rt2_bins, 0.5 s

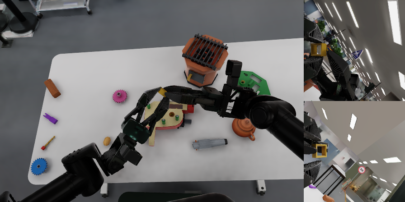R 468 17 239, 4 97 25, 69 15 -71, 41. L 468 28 241, 77 -59 25, -38 -74 -55, 26. Camera 155 -3 854, 42 9 -90, 3 -100 -9

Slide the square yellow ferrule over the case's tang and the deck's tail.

0 128 128 128 128 129 128 255 128 128 128 128 128 128 152
